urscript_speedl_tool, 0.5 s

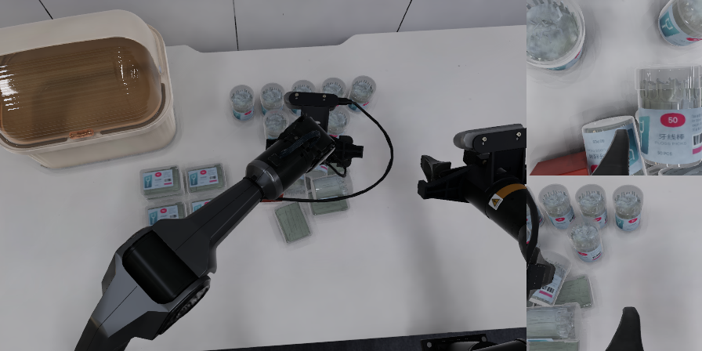R 288 595 244, -16 69 71, 98 5 17, 65. L 101 724 316, 17 92 35, 98 -13 -14, 77. Camera 845, 0 94 34, 100 0 0

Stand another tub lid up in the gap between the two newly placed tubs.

speedl(in_tool([0.000, 0.000, 0.000, 0.00, 0.00, 0.00]), a=5) # right
rq_move(89) # right
speedl(in_tool([0.000, 0.002, 0.048, 0.00, 0.00, -0.03]), a=5) # left
rq_move(86) # left
